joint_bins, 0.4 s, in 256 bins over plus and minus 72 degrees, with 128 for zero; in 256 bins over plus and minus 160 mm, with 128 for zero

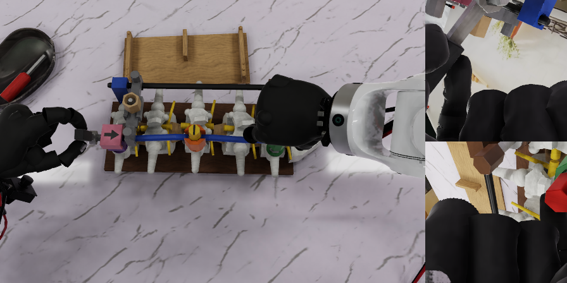R joints -28 -30 -2 -115 -61 -14 11, 378 -91 138, 1 -1 -100, -59 -81 0, 15, tips -10 -131 204, -4 -148 196, -24 -125 103, -9 -127 94, 10 -120 89. L joints 101 -42 -66 -81 44 -41 49, 371 201 149, 2 -97 -23, 90 -8 42, 11, tips 3 150 190, 4 160 183, -15 136 94, 0 135 82, 16 127 79. Camera 151 -2 700, 35 2 -93, 0 -100 -2

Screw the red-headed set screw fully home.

121 124 130 117 133 165 156 0 128 128 128 128 128 128 128 128 128 128 128 128 128 128 128 128 128 128 128 128 128 128 0 128 128 128 128 128 128 128 128 128 128 128 128 128 128 128
